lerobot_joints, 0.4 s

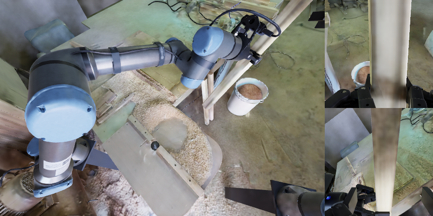R joints -74 -75 -124 -4 121 19, 487 -380 463, 60 72 -34, 53 -68 -50, 87. L joints -140 -132 -65 -13 88 0, 497 -279 332, 53 -68 -50, -79 -61 0, 42. Camera -21 -56 716, 47 21 -86, 22 -97 -11
{"right_j1.pos": -73.5, "right_j2.pos": -75.0, "right_j3.pos": -123.7, "right_j4.pos": -4.4, "right_j5.pos": 121.4, "right_j6.pos": 18.5, "right_grip.pos": 99, "left_j1.pos": -139.6, "left_j2.pos": -131.9, "left_j3.pos": -65.0, "left_j4.pos": -13.0, "left_j5.pos": 88.3, "left_j6.pos": 0.4, "left_grip.pos": 48}

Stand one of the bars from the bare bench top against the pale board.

{"right_j1.pos": -65.9, "right_j2.pos": -85.3, "right_j3.pos": -120.3, "right_j4.pos": 4.0, "right_j5.pos": 114.3, "right_j6.pos": 21.8, "right_grip.pos": 100, "left_j1.pos": -139.6, "left_j2.pos": -131.9, "left_j3.pos": -64.9, "left_j4.pos": -12.9, "left_j5.pos": 88.3, "left_j6.pos": 0.4, "left_grip.pos": 22}
